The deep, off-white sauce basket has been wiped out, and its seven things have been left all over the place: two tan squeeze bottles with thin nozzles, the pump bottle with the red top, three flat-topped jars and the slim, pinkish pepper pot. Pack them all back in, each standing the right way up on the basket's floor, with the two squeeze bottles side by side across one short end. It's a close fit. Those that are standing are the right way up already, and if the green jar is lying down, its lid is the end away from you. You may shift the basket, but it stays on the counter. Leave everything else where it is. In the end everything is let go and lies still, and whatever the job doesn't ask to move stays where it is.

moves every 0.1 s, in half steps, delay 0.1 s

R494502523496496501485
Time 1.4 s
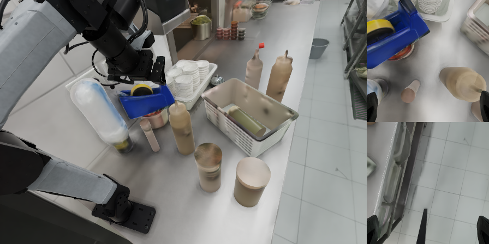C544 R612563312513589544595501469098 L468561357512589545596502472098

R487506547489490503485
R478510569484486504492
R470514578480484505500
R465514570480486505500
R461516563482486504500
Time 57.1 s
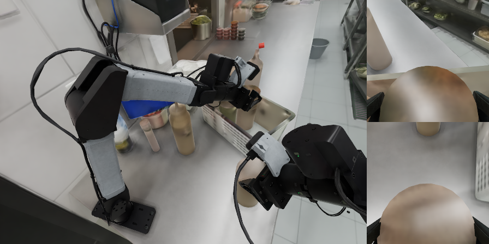C544 R527602303453570553574500567078 L547596372576548543549501413083

R500500497499500501460 L477576486483500522500
R500500497499500501460 L476572484483500522500
L463542477486500520500
L451516470484500518500
L440494461484500518500
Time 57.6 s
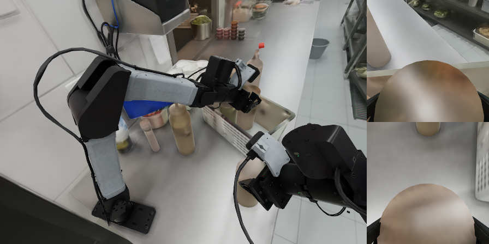C544 R527602303453570553574500567078 L546598372575550543548502412083

L434474456483498517500
L454452464484492518500
L476434476484486518500
R490472510508500509490 L482416493487478518500
R479444521517500517490 L475404500490474518500
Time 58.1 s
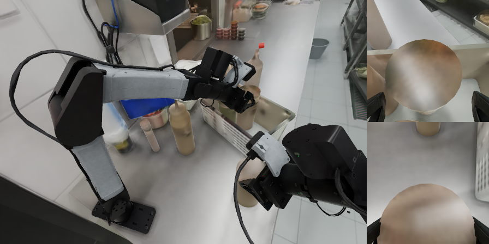C544 R527602303452570553574500567078 L540593367569560541550501414083

R479420521518500519490 L441426508490470518500
R477396522520500520490 L412448513490470518500
R477384522520500520490 L408464512491474517500
R477364525522502520490 L400454501497478508500
R477352531524504521490 L400442489503482500500
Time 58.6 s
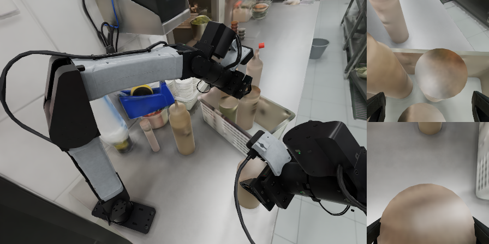C544 R527599303452571551574501568078 L533584369557568546561502421083

R477348531522504520490 L396440474506486494500
R481372530521504519490 L418456477504488496500
R474386539517510514490 L422470472504490496500
R471398551511516511490 L423482467504492496500
R466394562510520510490 L407486460504490493500
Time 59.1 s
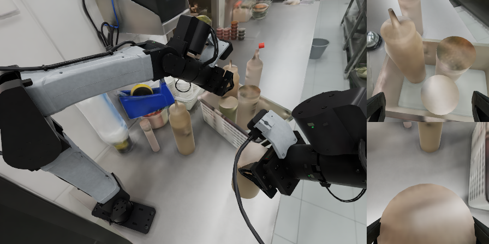C544 R525587304451569553574501567078 L520576366556565552566503425083

R470394558515520513490 L425470470506492492500
R468392565518524513490 L431460470510492487500
R465398570515526510490 L431464467510494487500
R455400580513530507490 L417478455509494489500
R463408568515524510490 L437476467507494490500
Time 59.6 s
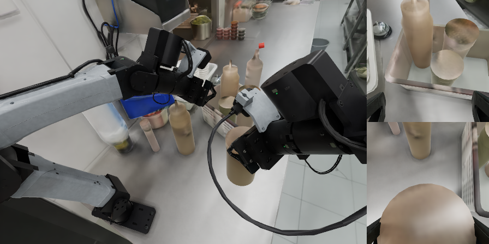C544 R521580313461575554581501558078 L504576359556561556569503428083

R465410565517526509490 L438474463509494489500
R468410568515530507490 L435480460507496490500
R464410575517532506490 L427488457507494490500
R465406582518536507490 L423484453509494489500
R474406579517538506490 L423490447509494489500
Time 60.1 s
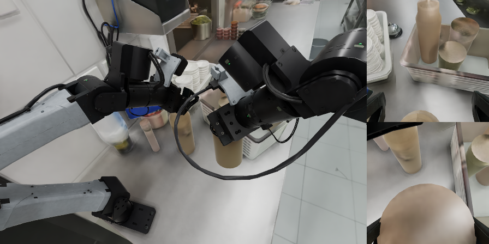C544 R514574324471577557589499546078 L492572352558552562572502431083

R484412566517534506490 L435500454504496493500
R497408568518538507490 L441512457504496493500
R509408567517542506490 L445522459506496492500
R530404574518552507490 L461526469
R546408578521558507490 L476514481
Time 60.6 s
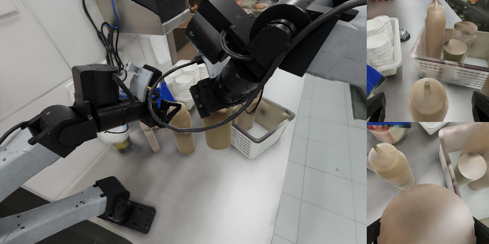C544 R509566336482578560596499530078 L480572344560542568575501434083

R581424569521558504490 L492500491
R603436559520558500490 L493500493
R600444545518550499490 L493500493
R596448540520544500490 L493500493
R583452536521536502490 L493500493
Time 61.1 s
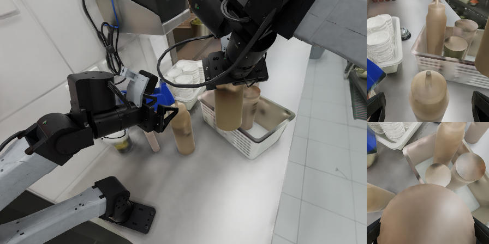C544 R521560345500577563600499501078 L478573343560542568575501434083

R579456532523532500490 L494500494
R573452526524528502490 L496498496
R552438519527520502490
R544428519532518505490
R538426519534516506490
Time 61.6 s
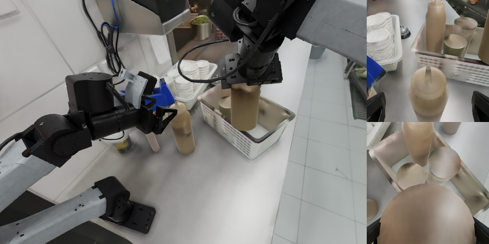C544 R532566349511580559599495488078 L478574342560543568575501434083

R538432519534516506490 L501496501
R537434520532516505490 L501496501
R537434523532516505490 L501496501
R534432523532516505490 L501496501
R534430523532516505490 L501496501
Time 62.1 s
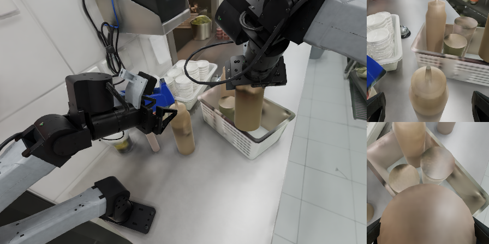C544 R535568349512580559599496485078 L478574342560543568575501434083

R532428521532516505490 L501496501
R530426519532514505490 L501496501
R525424517531512503490 L501496501
R524422516531512503490 L501496501
R523420514531512503490 L501496501
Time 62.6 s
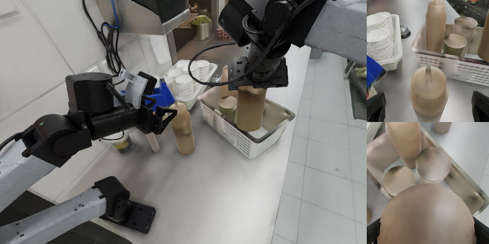C544 R537569350513580559598496483078 L478574342560543568575501434083

R523420514531510503490 L501496501
R523420514533510502490 L501496501
R520424514530510502490
R518440513524508502490
R511464511516506499490
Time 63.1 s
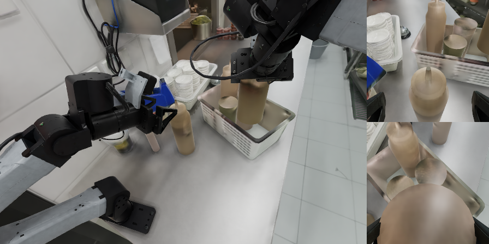C544 R538564351513575565598499481078 L478574342560542568575501434083

R504488510507504499490
R499502507
R496506504
R494508503
R494510503
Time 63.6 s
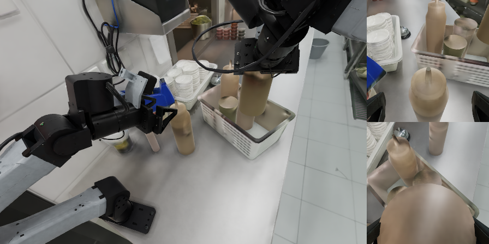C544 R540558352515570570598501478078 L478574342560542568575501434083

R494508503
R493518507501498501490 L510516510
R491528511503498503490 L521532521
R490558515503496503490 L531556534
R490576513503492503490 L536576540
R493554507504492504490 L528560531
R494546506507490507490 L524540524
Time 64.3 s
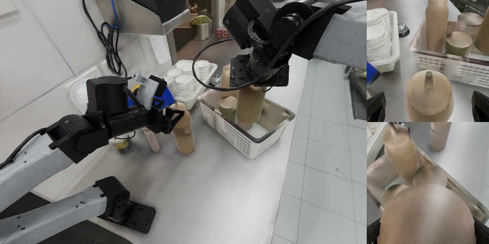C544 R539570354516571569598499478078 L482581347559544567575501434083

R491540506511488509490 L521524521504500496500
R493536501508488509490 L517526517
R493548499506488506490 L508520509
R491558503506490506490 L503518503
R492550500504490507490 L500518497
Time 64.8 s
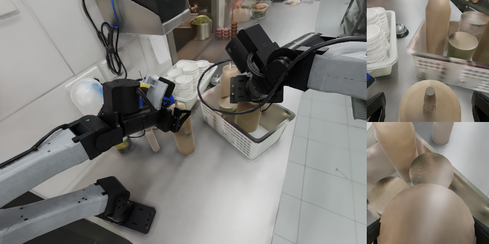C544 R539582355514570570598500481078 L486584351560542568575500434083

R493548496503492506490 L499520496
R492538497503492506490 L497522494
R492538497503494506490 L497524494
R494536494500494503490 L496522496
R494526494499494504490 L497510497
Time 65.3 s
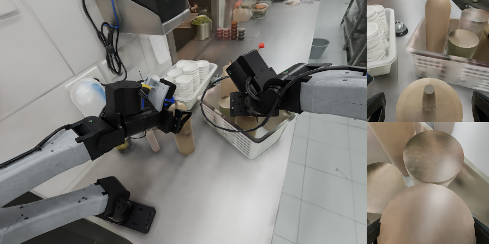C544 R539593355513570570598500482078 L486586351560543568575500434083

R493526493499494504490
R493526493497494503490
R493532490496494501490
R493532490496494501490
R493536490496494501490
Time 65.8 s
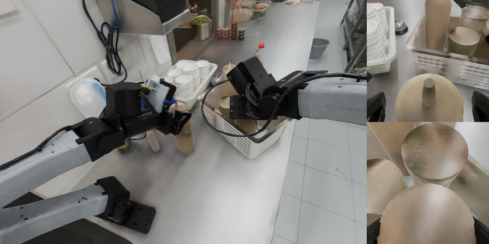C544 R539596355513569571598501482078 L486587351559543568575500434083

R494538491494494500490
R494534491494494500490
R494530491494494500490
R494528491494494500490
R496528490493494499490
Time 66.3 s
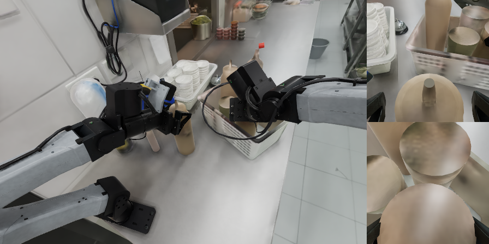C544 R539597355512569572598501482078 L486587351559543568575500434083

R496528490492494500490
R496528490492494500490
R496524490493494499490
R496518493494496500490
R497510497
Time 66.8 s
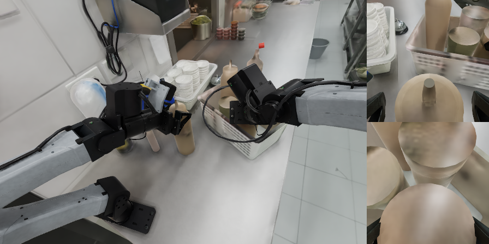C544 R539599354512570571599501483078 L486587351559543568575500434083

R497504500
hold
hold
hold
hold
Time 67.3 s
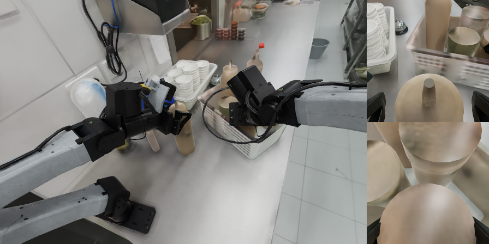C544 R539601354511571570599501484078 L486587351559543568575500434083

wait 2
R506524486490498496490
R509552472477496491490
R510560468476496490490
R510558468476496490517 L500502500500500500460
R510558468476496490517 L500502500500500500460
R510558468476496490516 L500502500500500500460
R510558468476496490500 L500500500500500500460
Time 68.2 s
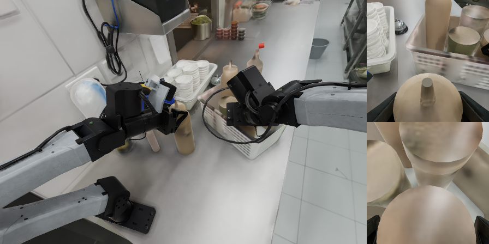C544 R538601354511571570599501484094 L486587351559544568575500434055

R512558466476496490500 L500500500500500500460
R513554468476496490500 L500500500500500500460
R510522459480498491500 L506462506513500490490
R509502449480498491500 L511424511523500480490
R508478442480498491500 L510392513524500479490
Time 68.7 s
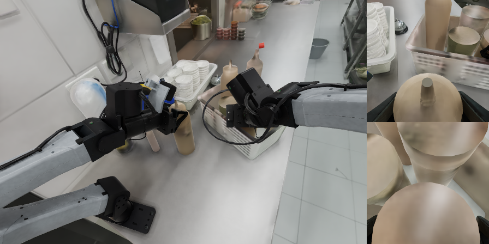C544 R539603353511572568599500484094 L486587351559544568575500434055

R503458435483496491500 L510360513526500478490
R505448459487496493500 L510330513526500478490
R503454472493496496500 L511334514527500476490
R504462487 L513354516530500473490
R508458506503498500500 L511356511527500476490
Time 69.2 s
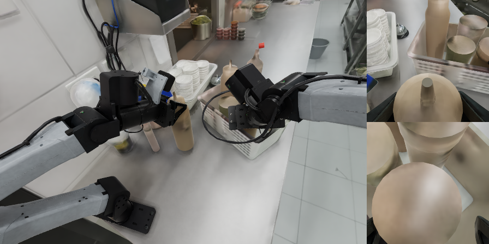C544 R540600347514577562599494485094 L486579351559544568575500434055

R508454514507500501500 L510370510524500479490
R514444543511500503500 L518346519524500479490
R515452538511500503500 L517352520529500475490
R522454557513500502500 L522344526527498476490
R525456568514502500500 L525346526526498478490
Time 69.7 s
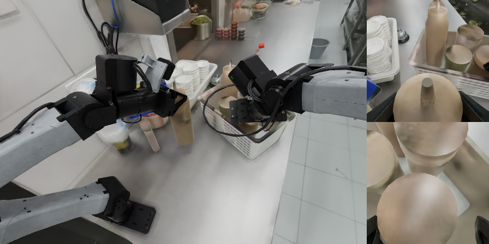C544 R541597350513577562599494487094 L487572352559545567575501434055

R521458561514502500500 L522358523524498479490
R529458570517502500500 L528350529524496476490
R536456574518500502500 L531350534523494478490
R533456565517502500500 L528362531523496478490
R539454574520504500500 L531354534524494476490
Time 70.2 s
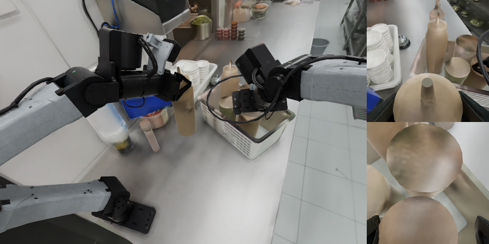C544 R545595360511576564599495489094 L492563356557548567575502434055

R526460553516502499500 L518370521524496476490
R531462562517500500500 L531360531523494478490
R533462571520496500500 L541352539521494476490
R528464562518498502500 L534362534521494476490
R539464571520498500500 L538358539523494475490
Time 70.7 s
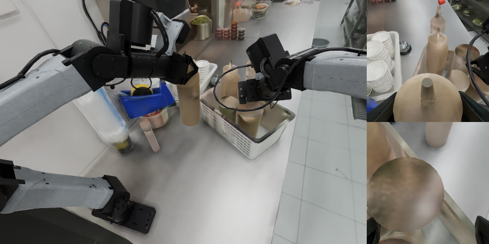C544 R550594370510573568599495490094 L498556361555550567576502436055

R541464556518504499500 L521376524521494476490
R555462575524504499500 L532370533523494478490
R570458591528506497500 L541364539521494476490
R584452611534508497500 L549356547520492478490
R584454591530514493500 L536368537521494476490
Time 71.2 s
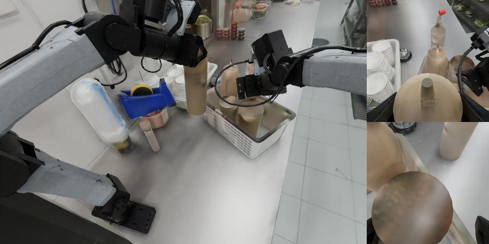C544 R549594378499570572600501501095 L505549367553551568578503437055

R587450591533512493500 L531370534523494475490
R584446594535508493500 L528374531521494476490
R580442607540504495500 L536366540521492476490
R580436615544504496500 L539364543523494472490
R580430618545506498500 L531370537524496471490
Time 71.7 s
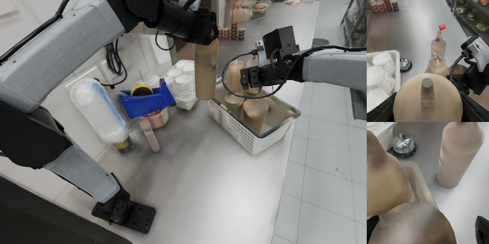C544 R554593392492561579600503508095 L514541374552551569579503439054

R577428612542508498500 L521380530523496472490
R570432608542508498500 L512400527521500476490
R560438598540508498500 L505414526520504478490
R549444581535508499500 L501422521520508480490
R541446558530508499500 L500430523520508480490
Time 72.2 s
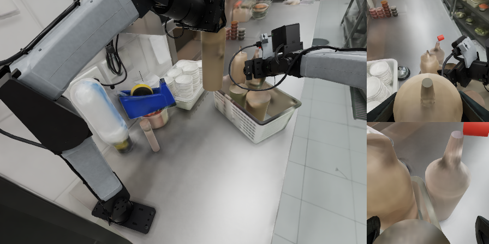C544 R560592407489552585599503511095 L518537378553550569579502439054

R538448541524510499500 L503432520519508482490
R538448533523512497500 L506434517519508482490
R538448530521512499500 L510438516520508483490
R538448530521512499500 L508442514519508485490
R538450530521512499500 L507442516519506485490
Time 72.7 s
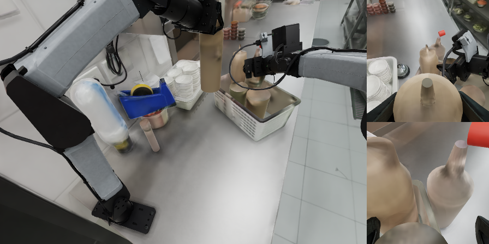C544 R560592410487549586599502513095 L517540381554552566577501436054

R537450529521512499500 L507444518519506485490
R537450526520514500500 L505446520519506485490
R537450526520514500500 L506442517519506485490
R535450524520514500500 L507436516520504483490
R535450524521512499500 L510430513521504482490
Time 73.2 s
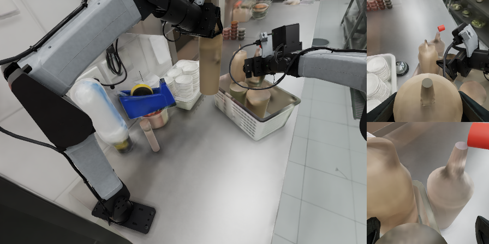C544 R560592411487548587599502513095 L517543382554555564576501435054

R535450524521512499500 L508426511521504482490
R537450526520512500500 L508426511521504482490
R535450524520514500500 L507426513521502482490
R535450524520514500500 L507426513521502482490
R535450524520514500500 L506428511521500482490
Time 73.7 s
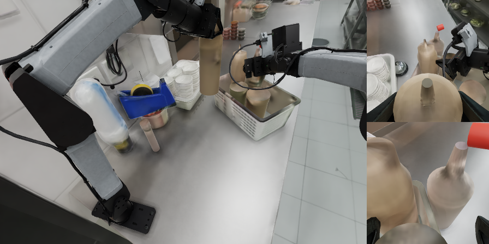C544 R560592411487548587599502513095 L517543382555555563575501434054

R537450526520514500500 L507432510520500483490
R535450524520512500500 L507448507516500485490
R535450524520512500500 L503464503510500490490
R535450524520512500500 L501480501507500493490
R535450524520514500500 L497488497
